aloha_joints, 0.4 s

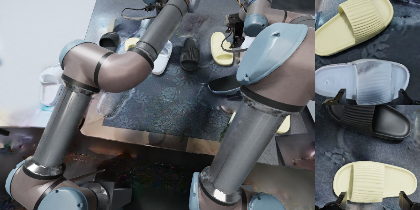R joints 73 -54 79 -127 -84 67, 773 -346 122, 23 3 -97, 96 14 23, 87. L joints 63 -26 23 -81 -91 79, 808 10 111, -11 3 -99, 96 -26 -12, 87. Camera 67 13 760, 44 2 -90, 2 -100 -1
[1.099, -0.457, 0.407, -1.407, -1.585, 1.372, 1.00, 1.281, -0.943, 1.373, -2.212, -1.470, 1.161, 1.00]

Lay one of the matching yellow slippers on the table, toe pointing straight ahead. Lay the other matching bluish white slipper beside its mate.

[1.100, -0.453, 0.557, -1.561, -1.585, 1.373, 1.00, 1.286, -0.859, 1.405, -2.329, -1.471, 1.166, 1.00]
